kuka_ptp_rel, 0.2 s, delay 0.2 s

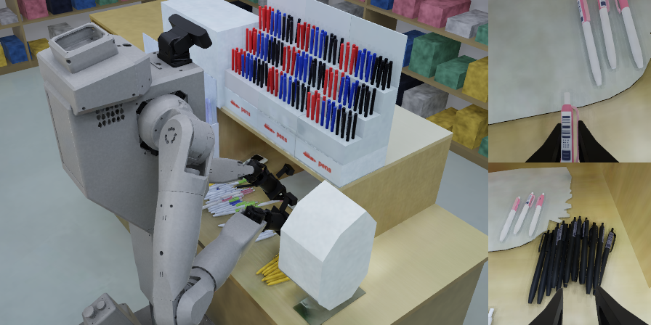R joints 34 -30 13 127 -32 -22 -33, 388 -230 105, 86 -5 -50, -6 -100 0, 27. L joints 3 14 -43 -105 48 48 -49, 491 -46 58, 62 -15 -77, -24 -97 0, 14. Camera -575 -1241 1306, 49 66 -56, 81 -59 0

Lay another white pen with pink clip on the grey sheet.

R: GRIP(27.4)
L: PTP_REL {A1 4.60, A2 -3.03, A3 0.66, A4 8.08, A5 -0.18, A6 -2.25, A7 0.73}
L: GRIP(0.0)
